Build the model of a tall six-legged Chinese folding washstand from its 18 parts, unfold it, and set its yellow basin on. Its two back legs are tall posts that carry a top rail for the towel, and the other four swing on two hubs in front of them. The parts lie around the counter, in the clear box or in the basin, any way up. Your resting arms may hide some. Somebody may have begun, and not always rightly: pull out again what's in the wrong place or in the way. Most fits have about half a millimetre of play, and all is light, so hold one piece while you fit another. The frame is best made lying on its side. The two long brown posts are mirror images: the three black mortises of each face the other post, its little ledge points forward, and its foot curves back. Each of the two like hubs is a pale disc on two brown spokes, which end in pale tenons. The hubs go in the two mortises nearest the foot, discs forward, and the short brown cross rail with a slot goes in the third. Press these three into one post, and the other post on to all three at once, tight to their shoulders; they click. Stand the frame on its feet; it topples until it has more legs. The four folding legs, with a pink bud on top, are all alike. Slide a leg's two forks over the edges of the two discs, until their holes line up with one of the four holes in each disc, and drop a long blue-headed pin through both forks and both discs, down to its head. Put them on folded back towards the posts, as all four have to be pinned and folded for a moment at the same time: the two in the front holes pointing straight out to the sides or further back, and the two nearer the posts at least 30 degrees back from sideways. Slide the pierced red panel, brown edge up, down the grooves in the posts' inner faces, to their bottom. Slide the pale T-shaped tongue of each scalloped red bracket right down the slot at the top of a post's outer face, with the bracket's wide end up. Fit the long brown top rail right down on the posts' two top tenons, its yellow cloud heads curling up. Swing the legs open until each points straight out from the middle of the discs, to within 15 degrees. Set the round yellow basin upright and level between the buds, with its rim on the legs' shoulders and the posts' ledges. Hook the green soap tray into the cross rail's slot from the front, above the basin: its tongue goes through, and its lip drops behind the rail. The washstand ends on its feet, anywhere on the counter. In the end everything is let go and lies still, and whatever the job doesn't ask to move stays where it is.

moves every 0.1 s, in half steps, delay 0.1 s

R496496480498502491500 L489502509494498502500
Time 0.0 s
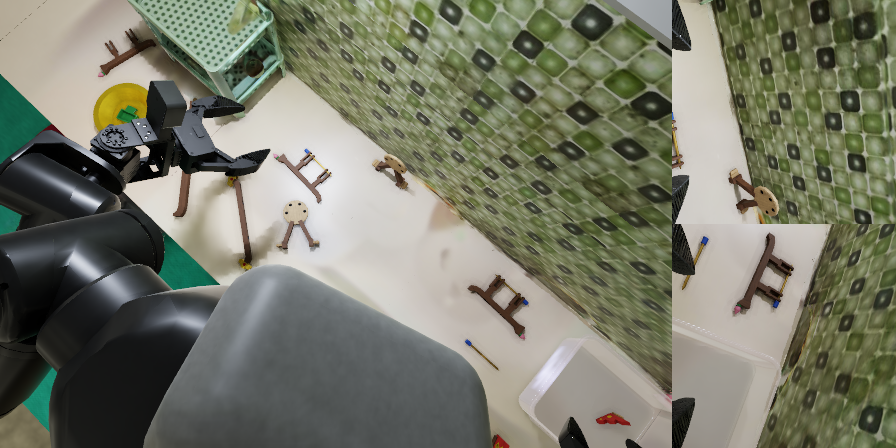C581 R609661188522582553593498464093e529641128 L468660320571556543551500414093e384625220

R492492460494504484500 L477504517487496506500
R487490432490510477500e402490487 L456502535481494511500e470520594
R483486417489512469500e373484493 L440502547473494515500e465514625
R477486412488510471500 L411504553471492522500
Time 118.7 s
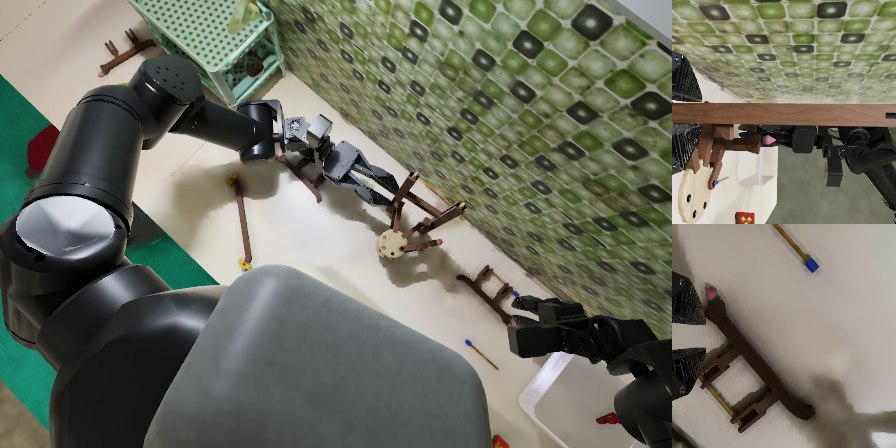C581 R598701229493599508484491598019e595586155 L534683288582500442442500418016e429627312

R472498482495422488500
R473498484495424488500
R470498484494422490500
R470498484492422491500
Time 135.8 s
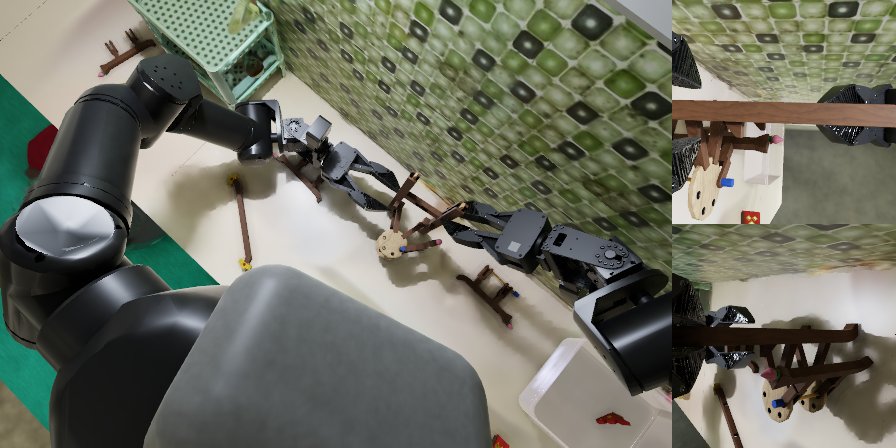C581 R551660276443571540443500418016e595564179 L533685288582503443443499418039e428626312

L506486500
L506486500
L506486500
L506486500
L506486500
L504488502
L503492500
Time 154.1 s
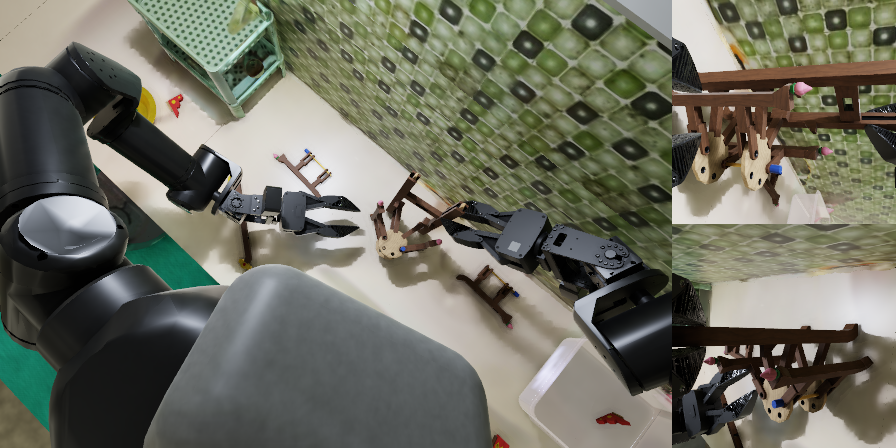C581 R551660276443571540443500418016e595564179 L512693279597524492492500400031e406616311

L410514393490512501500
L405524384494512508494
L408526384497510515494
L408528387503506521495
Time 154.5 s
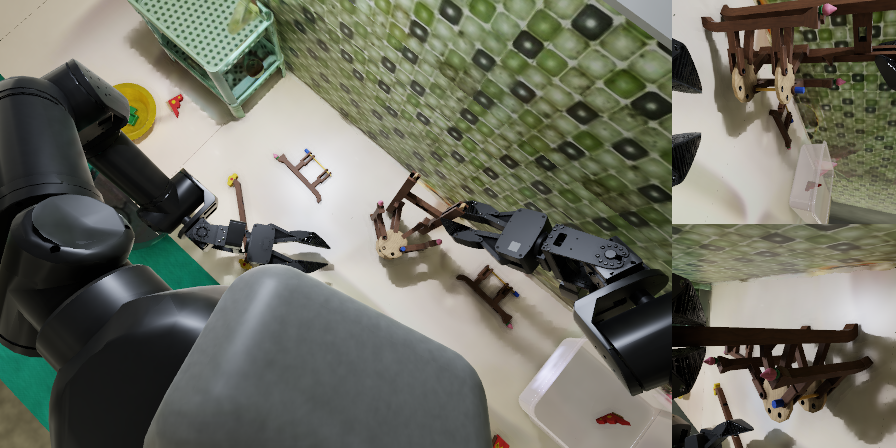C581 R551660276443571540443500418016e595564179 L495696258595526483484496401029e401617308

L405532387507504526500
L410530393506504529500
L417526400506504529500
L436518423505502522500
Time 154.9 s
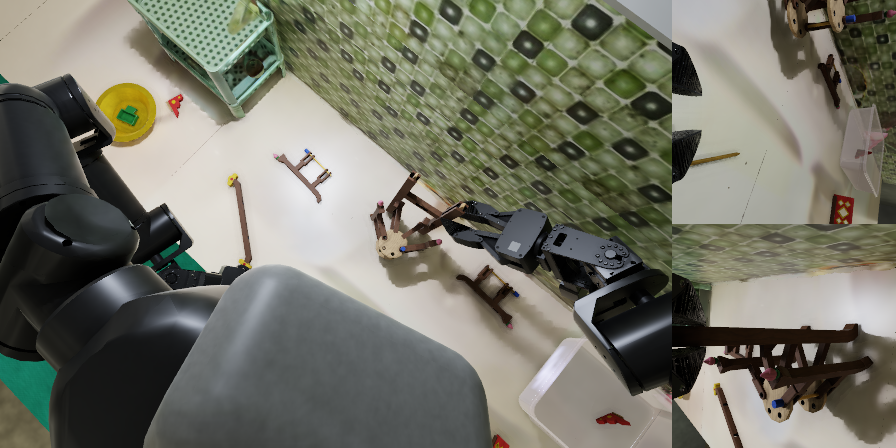C581 R551660276443571540443500418016e595564179 L477703238588544483481500402026e396617304

L452512438503502516500
L478506466499502508500
L491500484
hold
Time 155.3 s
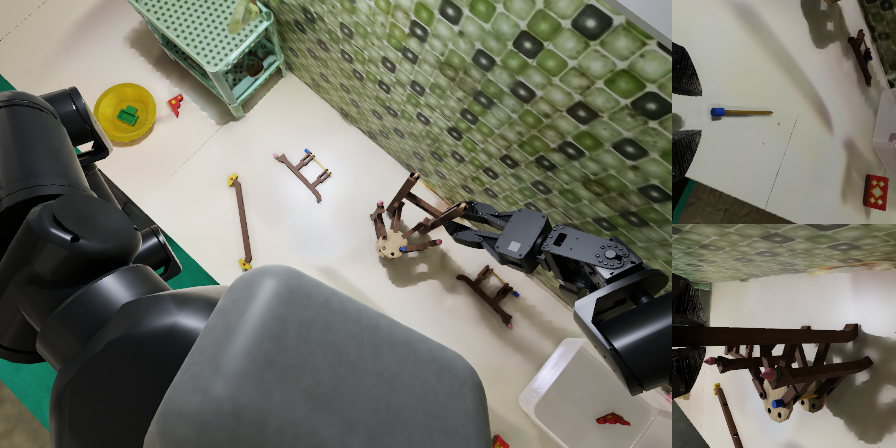C581 R551660276443571540443500418016e595564179 L469705228584552483480500402026e395619302

hold
L509504498
L517512496
L531518497
L540524497
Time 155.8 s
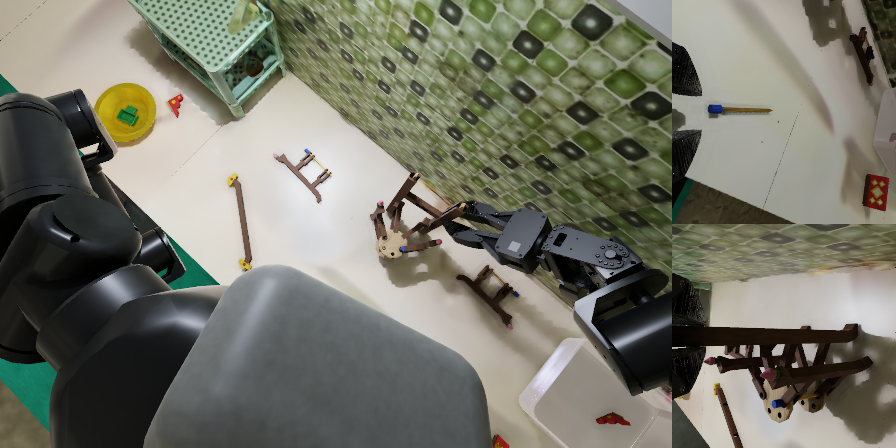C581 R551660276443571540443500418016e595564179 L471707227583552482480499402026e397620302

L540522497
L534520497
L523514499
L517510498
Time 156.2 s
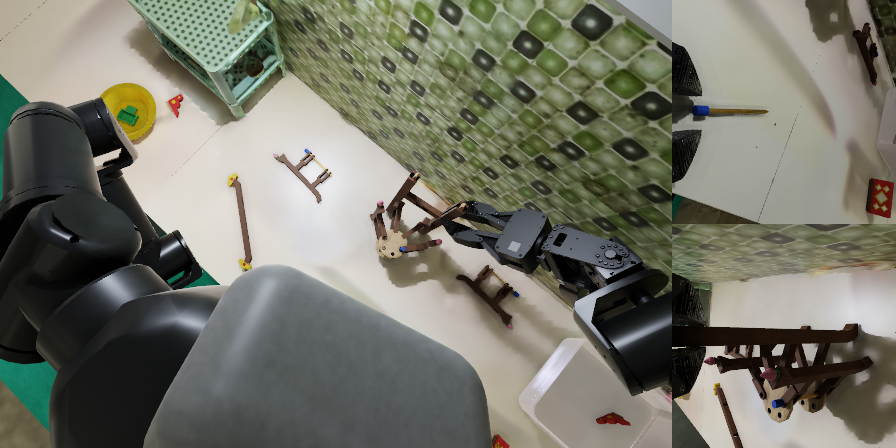C581 R551660276443571540443500418016e595564179 L478711226583552482480499402026e401625301

L508506501
L504502502
hold
hold
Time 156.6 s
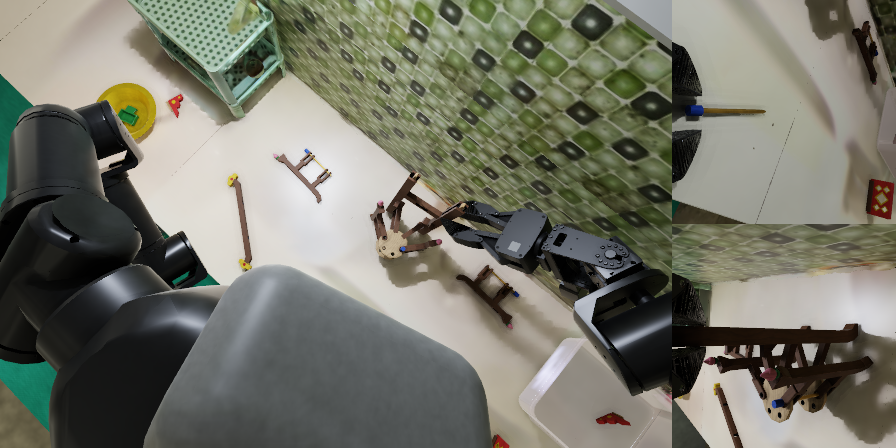C581 R551660276443571540443500418016e595564179 L479711226584552482480499402026e402626301

L500502503503500500474
L501502502503500500474
L501500502500500500482
L500500500500500500492
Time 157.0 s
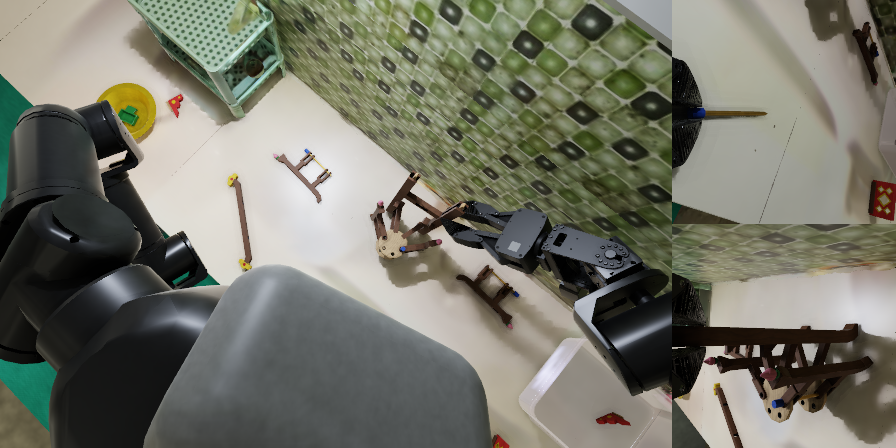C581 R551660276443571540443500418016e595564179 L479712226583552483480500402008e402626301

L500500500500500500492
L500498500500500500492
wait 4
L500488500
L500478500
L494460508491498502492
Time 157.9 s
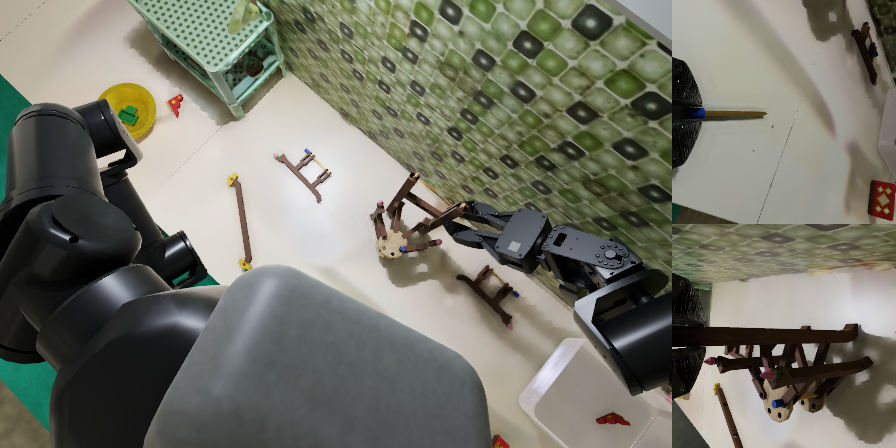C581 R551660276443571540443500418016e595564179 L480710226583552483480500402009e401625302

L485448516483498504492
L472442538470496508492
L462440551460494508492
L454446569455492512492
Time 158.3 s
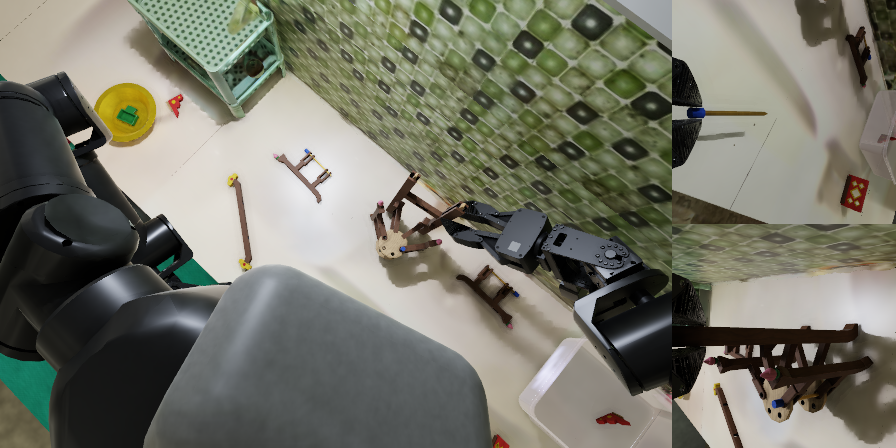C581 R551660276443571540443500418016e595564179 L476700230582551474481482404009e394612304

L451450572451492516492
L453450577452490518492
L455448576452490518492
L456446580450492519492
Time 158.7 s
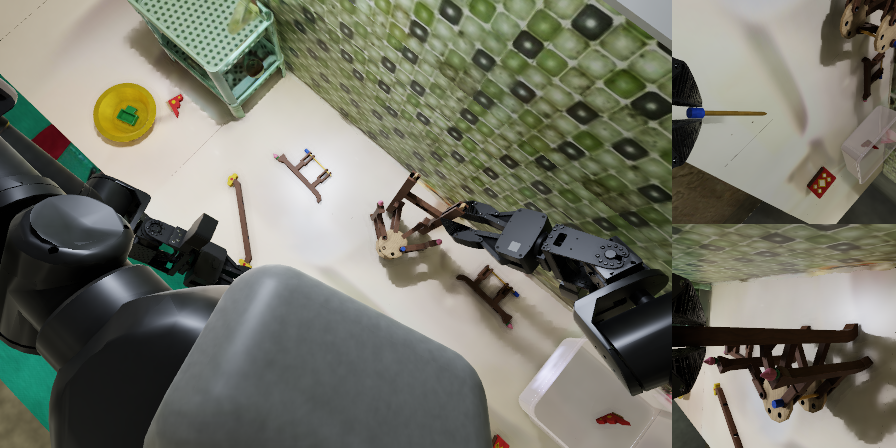C581 R551660276443571540443500418016e595564179 L466689242577548458490445417008e381589300

L457444582449494520492
L482448568456494525492
L505454551464494529492
L549460514477494528492
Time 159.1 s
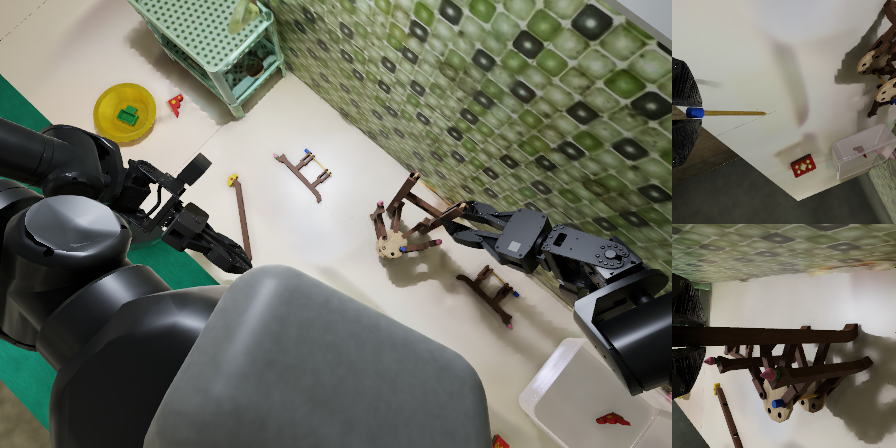C581 R551660276443571540443500418016e595564179 L458679254571544445507418444008e376573293

L579476490488496532492
L604476461492498531492
L615480453501498528492e529568549
L618480443501496528492
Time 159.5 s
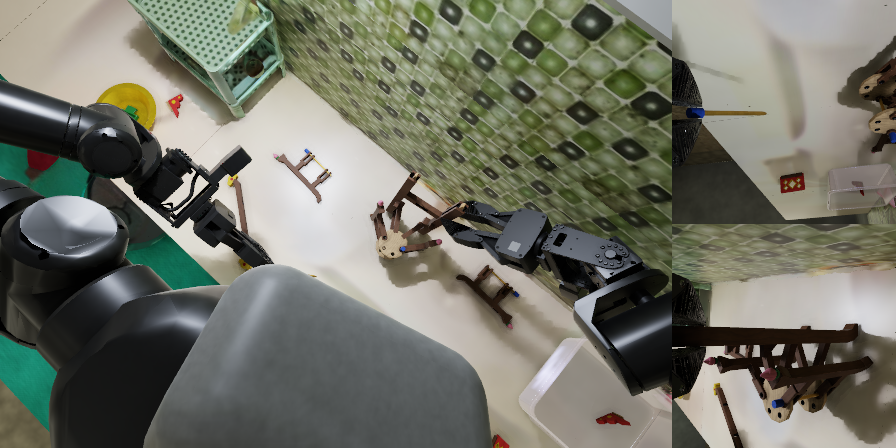C581 R551660276443571540443500418016e595564179 L473676252561556445533418453008e379576298

L616482442499496527492
L615482440497494527493
L615480438495492528493
L612476437488482529493
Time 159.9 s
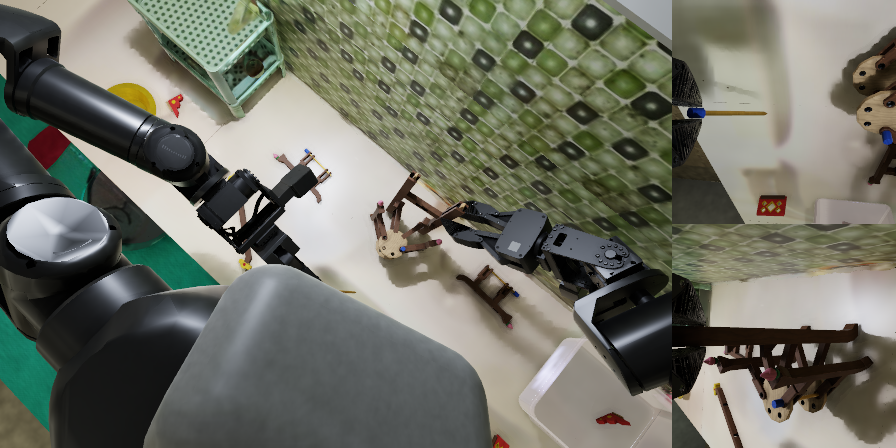C581 R551660276443571540443500418016e595564179 L496674242550570448555429456008e394595311

L610468437478474527493
L585466464472464529493
L567466492471458533493
L547468536476454539493
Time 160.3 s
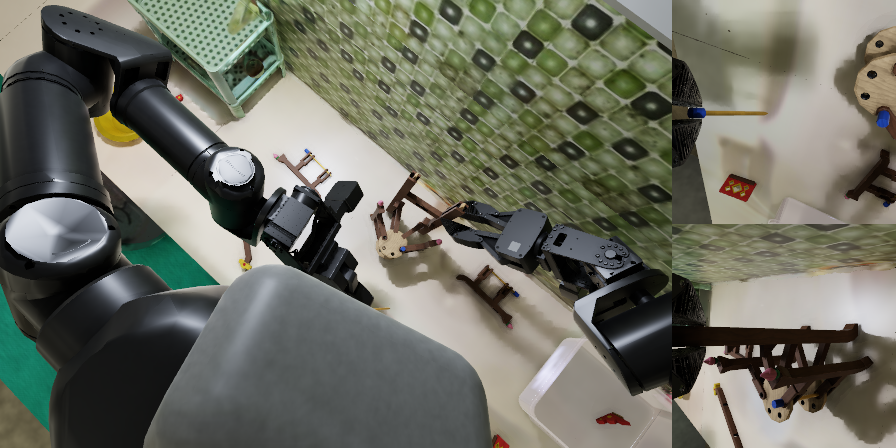C581 R551660276443571540443500418016e595564179 L515669234545573448578440483008e416611317

L538466565481452540493
L535466589486448539493
L530466593486446539493e522594452
L530466590483442538493e548580461
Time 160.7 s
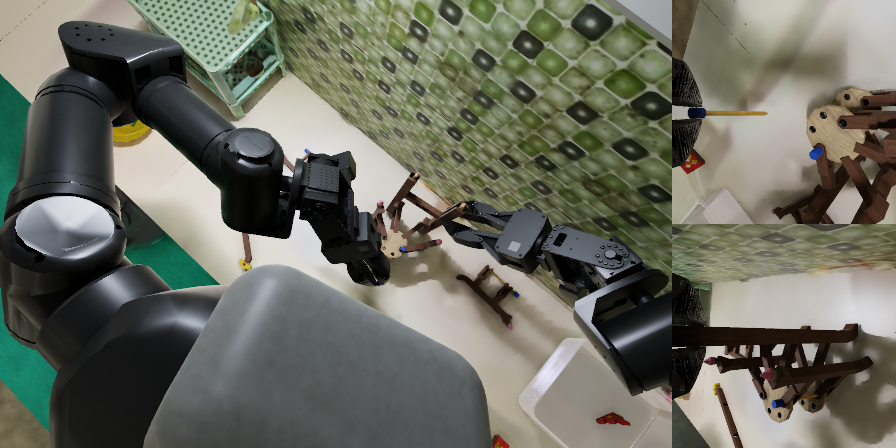C581 R551660276443571540443500418016e595564179 L521664249538580454593468520008e423617316

L533466590484440537493
L528476579489450530493
L525484566494460524493
L514498541495476515493e537510494
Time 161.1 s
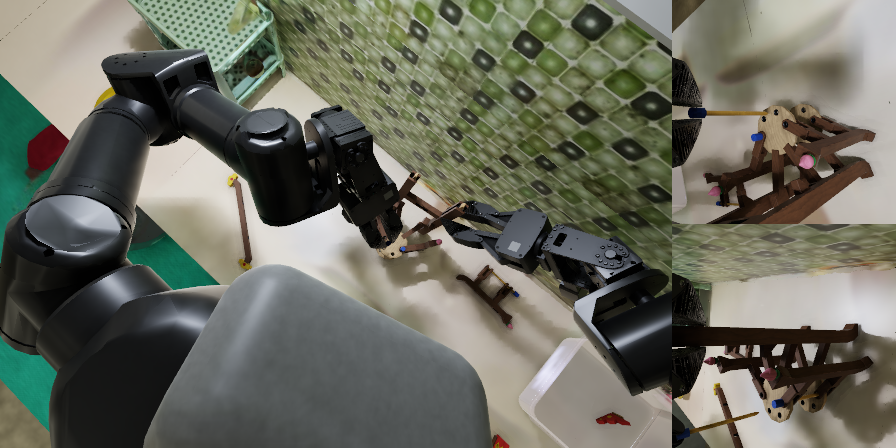C581 R551660276443571540443500418016e595564179 L525660266533585460582495556008e433626313

L510504521497488508493e518518487
L503510503497494505493
L502504499
hold
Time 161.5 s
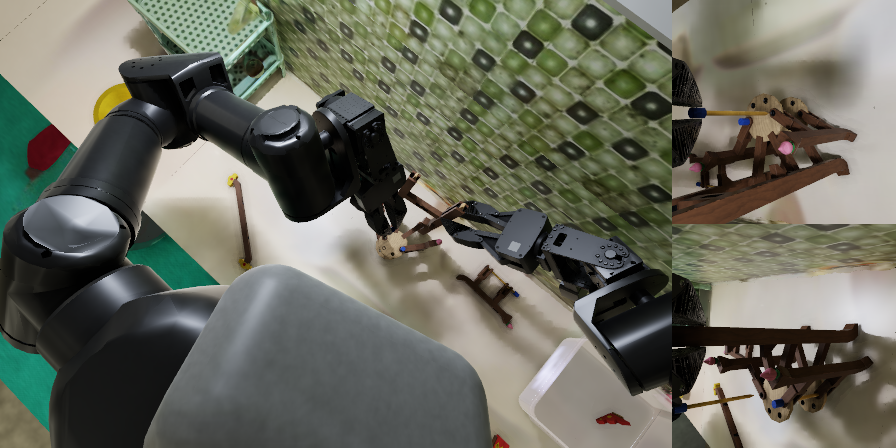C581 R551660276443571540443500418016e595564179 L527660270532587461577500563008e438627312

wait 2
L502504499
L502506499
L502510499500498497493
L500514497e490518485
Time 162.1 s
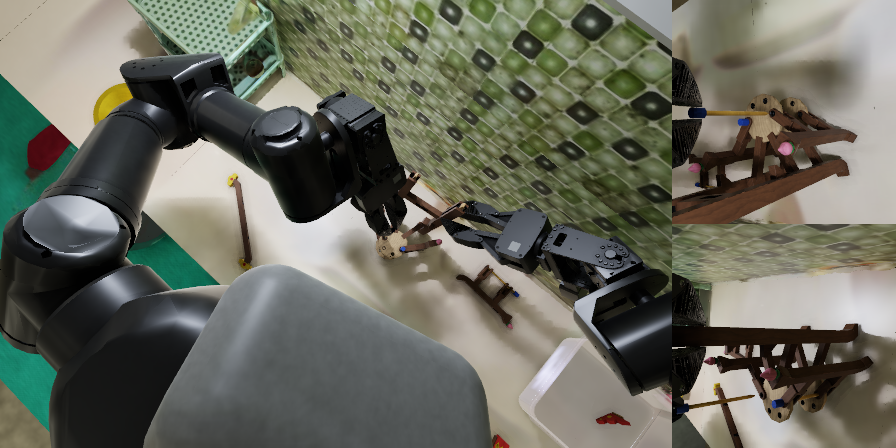C581 R551660276443571540443500418016e595564179 L527661270532587461577500564008e438627312

L497512497
L500510497
L500510500
L501510502
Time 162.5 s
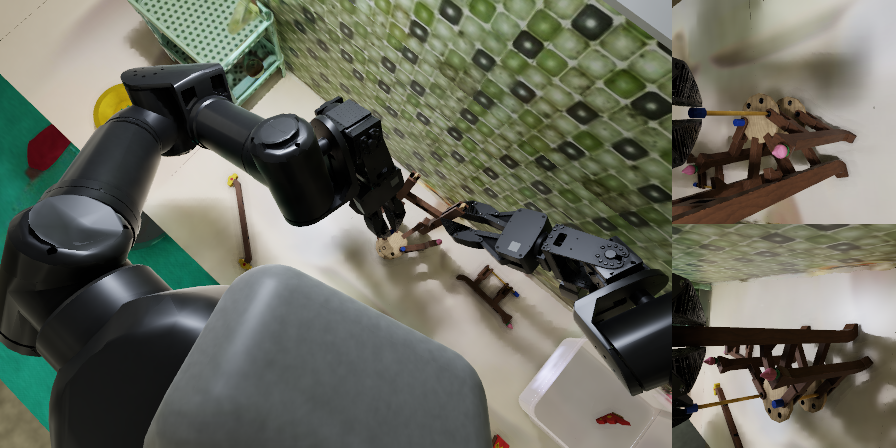C581 R551660276443571540443500418016e595564179 L527663270533586461577499564009e436630310

L500508500
L501508502
L501508502
L498506501
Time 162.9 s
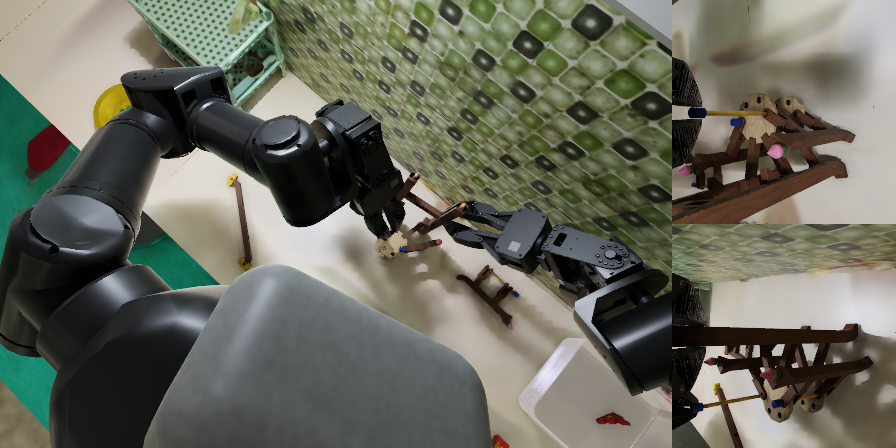C581 R551660276443571540443500418016e595564179 L527664270533586461577499564009e436630310

L498504501
hold
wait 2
L501508502
L501512502
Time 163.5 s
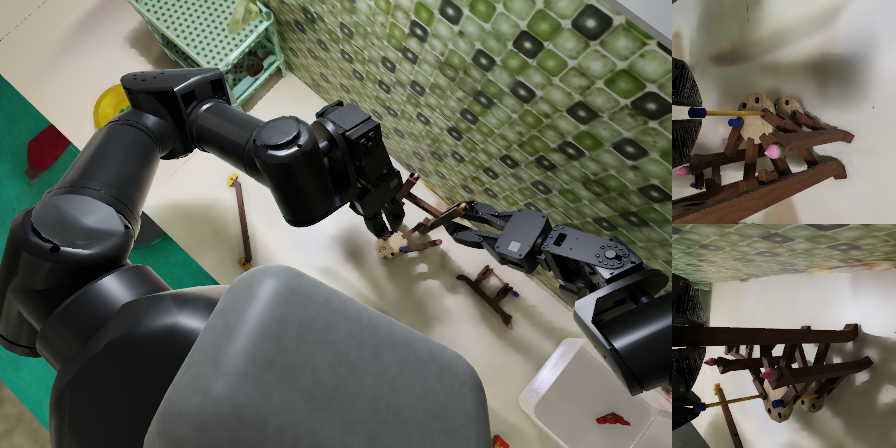C581 R551660276443571540443500418016e595564179 L527665270533586461577500564009e435631309

L501522502
L500530503
L498536501
L498534501
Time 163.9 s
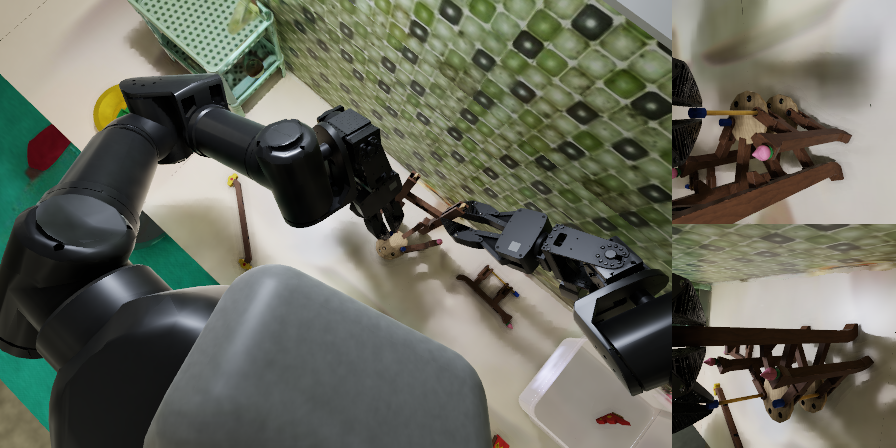C581 R551660277443571540443500418016e595564179 L527669270533586461577499564008e433632308

L498534501
L498534501
L498534501e487520479
L498534501e487520479
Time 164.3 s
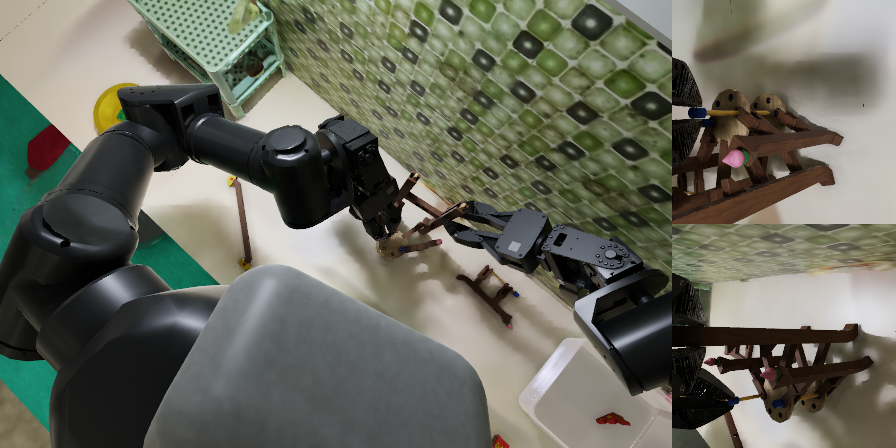C581 R551660277443571540443500418016e595564179 L527676270533586461577499564008e431635305

L500534500
L500530500
L500524500
L500522503
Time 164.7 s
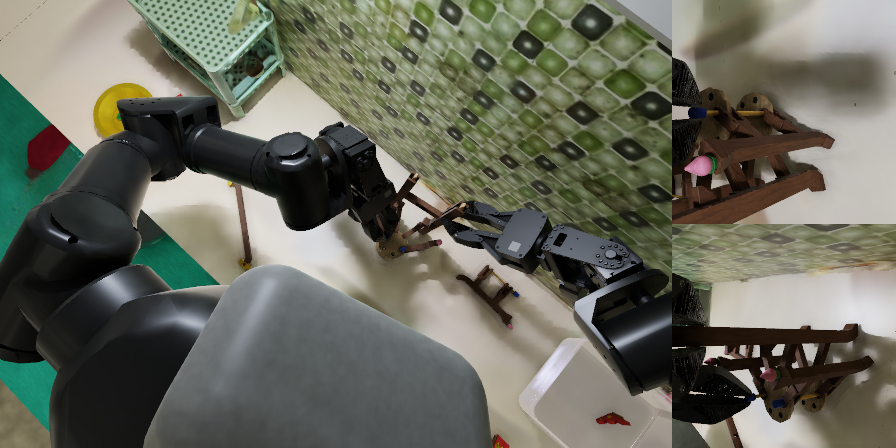C581 R551660277443571540443500418016e595564179 L527682270533586461577499564008e429637302

L501514502
L501510502
L501506502
L501506502
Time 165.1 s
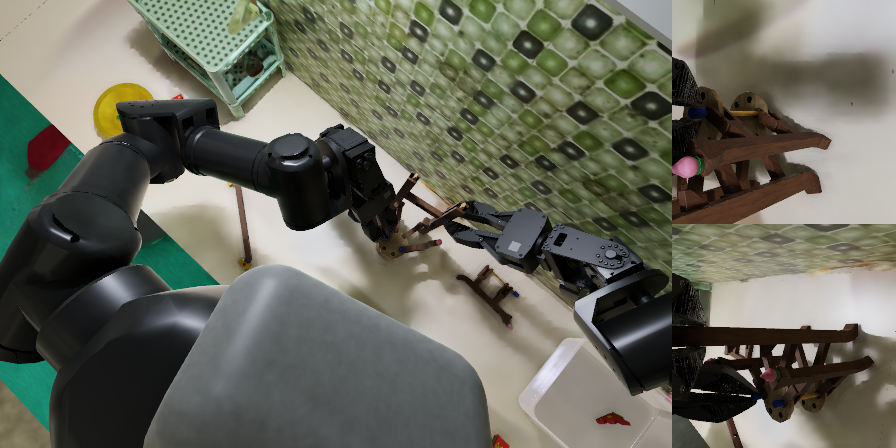C581 R551660277443571540443500418016e595564179 L527683270533586461577499564008e428638302

L501506502
L501506502
L501504502
L501504502
L501504502
L501504502
L501504502
L501504502
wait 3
L501504502500498500514
L501504502500498500507
L498502501500498500505
L499498498
hold
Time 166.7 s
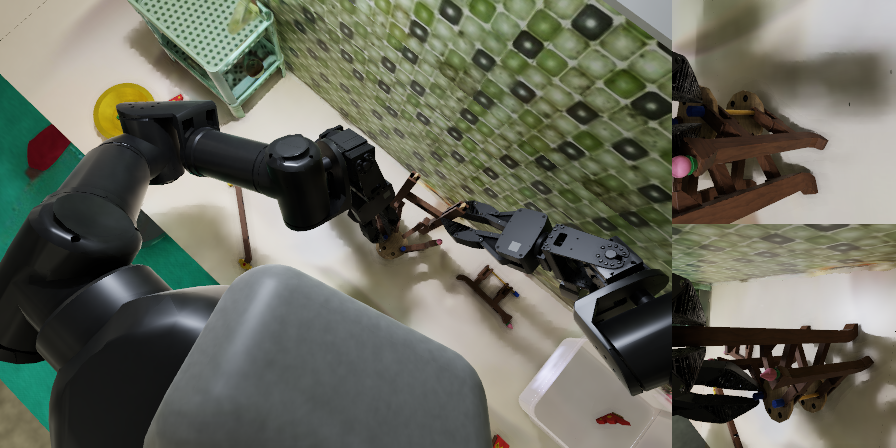C581 R551660277443571540443500418016e595564179 L527684270533586462576500565015e428638301

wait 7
L500498500
L498494501
L497482505
L494474511
L487462519
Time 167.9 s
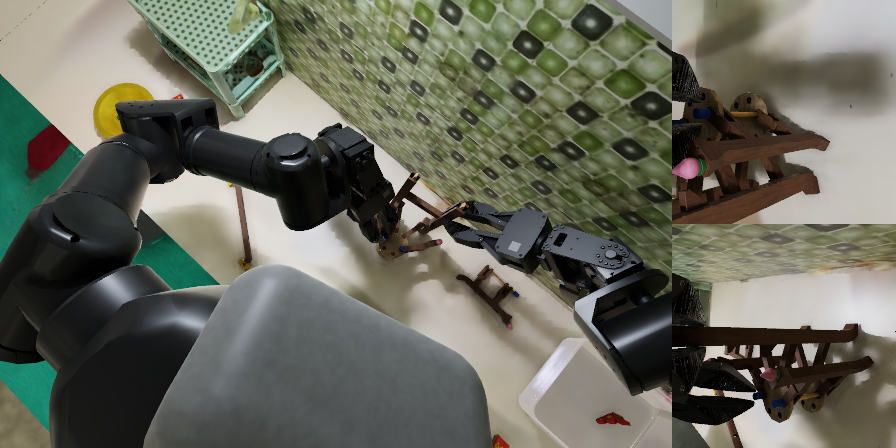C581 R551660277443571540443500418016e595564179 L526682270533586461576500565015e428637302

L481454521
L483448526
L483446526
L479460518505506496500
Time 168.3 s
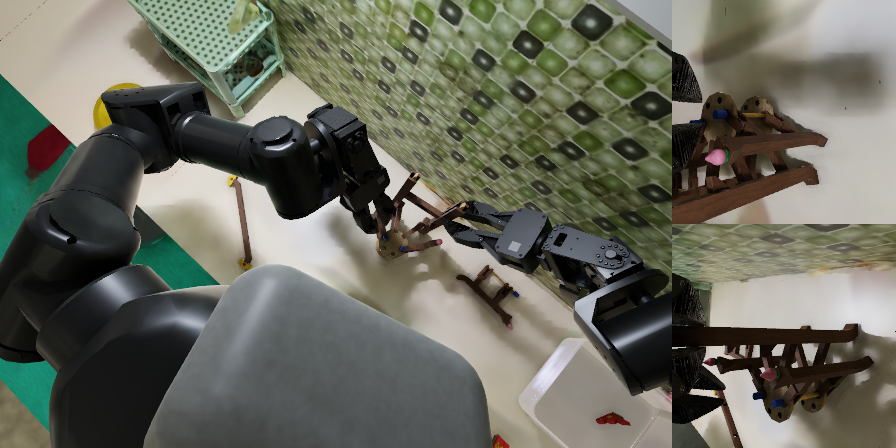C581 R551660277443571540443500418016e595564179 L523673274533586461576500565015e425634305

L474476509509512492500
L464514486514524485500
L460540471520534480500
L442570476524534488506
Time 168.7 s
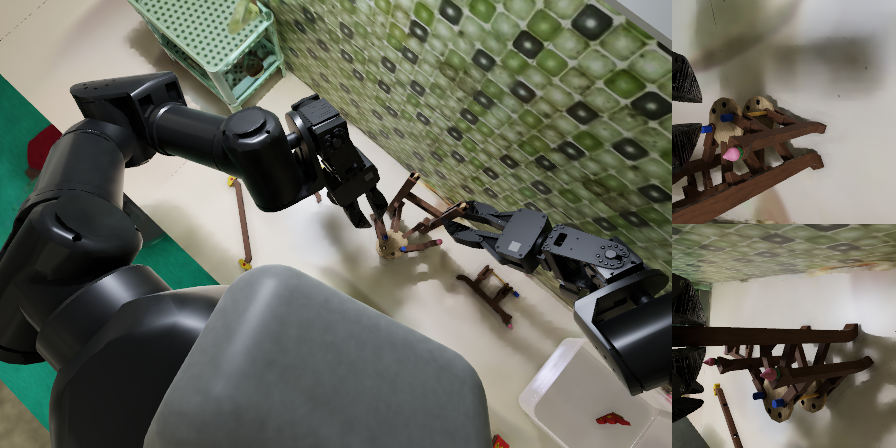C581 R551660277443571540443500418016e595564179 L518670274537586464583487554015e416630306

L434582491526528493506
L423586524522512507508
L420580551520498517505
L423574582520486523507e474444522
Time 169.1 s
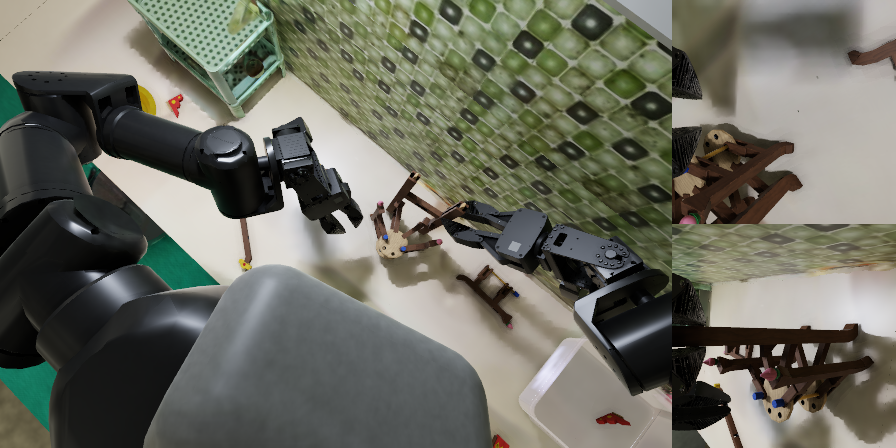C581 R551660277443571540443500418016e595564179 L507685277535590475590476538022e402622305

L421570592518480527505e487450525
L424556602518474530500
L428548594515472529500
L439530579512470529500
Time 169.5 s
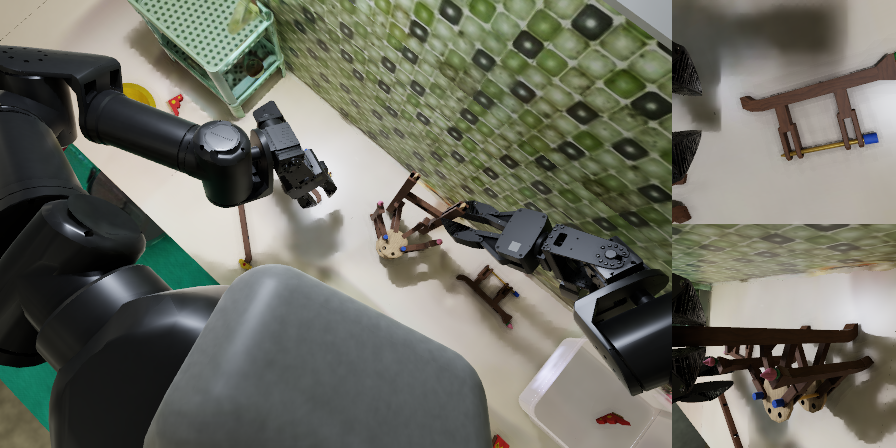C581 R551660277443571540443500418016e595564179 L492697295520598491586487549027e400615308

L445518568508466530500
L468506546504472523500e534506518
L479500534504480517500e533498519
L489498515502490509500
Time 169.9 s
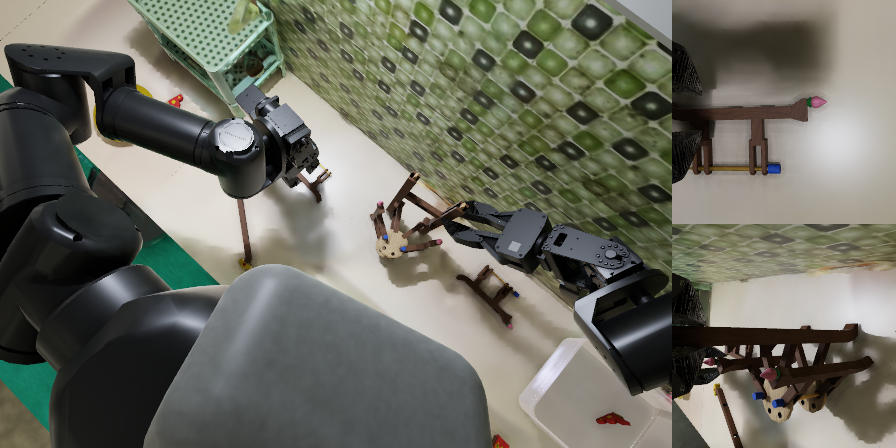C581 R551660277443571540443500418016e595564179 L482700308502600499575499566027e404616310

L498502504
L499504498
hold
hold
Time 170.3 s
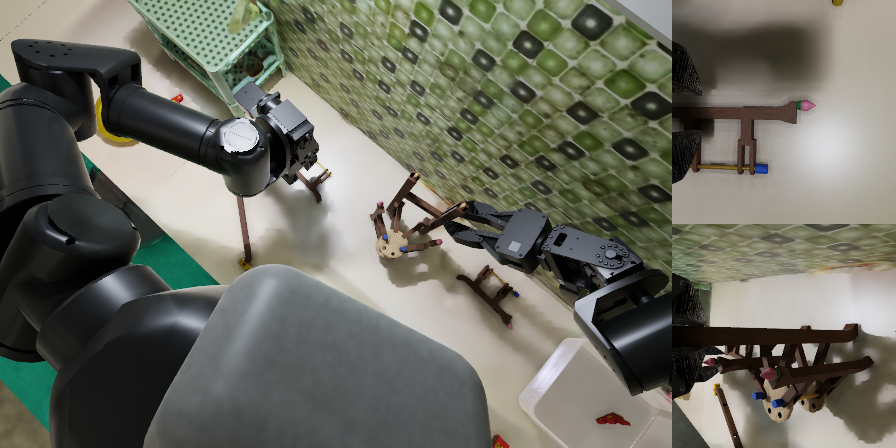C581 R551660277443571540443500418016e595564179 L481700309500600500573500568027e405616311

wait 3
L499512498
L500524500
L496538498
L496544498
L496542498
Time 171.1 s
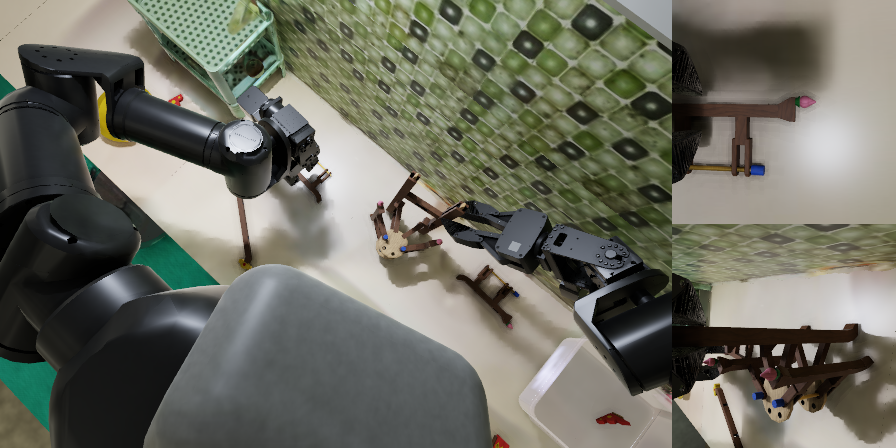C581 R551660277443571540443500418016e595564179 L482705310500600500573500568027e406618310

L497538497e507504502
L497528497e505500503
L498516501
L500506503
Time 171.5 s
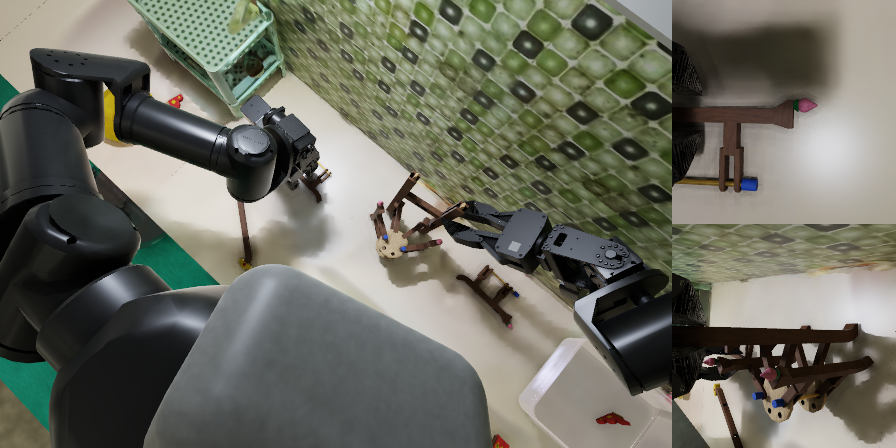C581 R551660277443571540443500418016e595564179 L481711309500600500573501568027e407619310

hold
hold
hold
L500502500500500500473
L500502500500500500473
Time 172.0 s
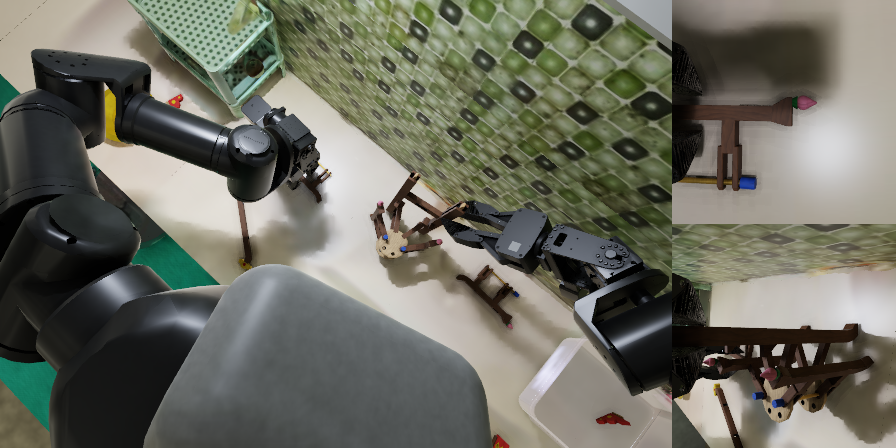C581 R551660277443571540443500418016e595564179 L481712310500600500573500568023e407619310

L499500498500500500481
L499500498500500500489
L499500498500500500489
L499500498500500500489
